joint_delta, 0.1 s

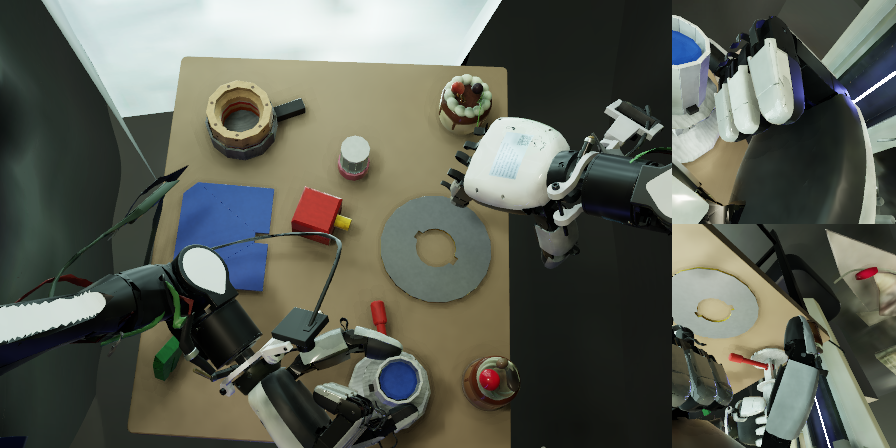R joints -15 -55 73 -121 37 37, 442 -190 89, -50 21 -84, -57 -81 14, 94, tips 37 135 67, 42 11 76, 22 75 5, 35 74 -9, 46 75 -28. L joints 40 -83 74 99 -80 116, 260 -71 104, 28 -83 -48, -96 -27 -9, 45, tips 38 -109 74, 39 -38 76, 22 -73 14, 36 -74 -2, 50 -73 -16. Camera 174 10 870, 31 -1 -95, 5 -100 3

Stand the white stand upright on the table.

L508491509500500504455t500500500
